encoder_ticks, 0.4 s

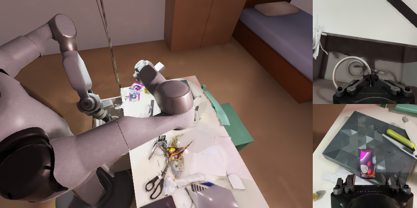R joints -155 -72 96 82 152 -5 62, 621 -65 515, 46 -9 -88, -18 -98 0, 55. L joints -22 -67 112 -119 -138 -6 -47, 282 66 368, 19 -9 -98, -43 -90 0, 4. Camera 116 -453 1260, 44 40 -81, 67 -74 0
279,1224,3141,2983,3774,1993,2750,55,1800,1282,3324,695,483,1982,1517,4

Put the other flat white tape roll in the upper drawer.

256,1216,3154,2941,3761,1982,2742,55,1832,1277,3326,724,498,1980,1523,0
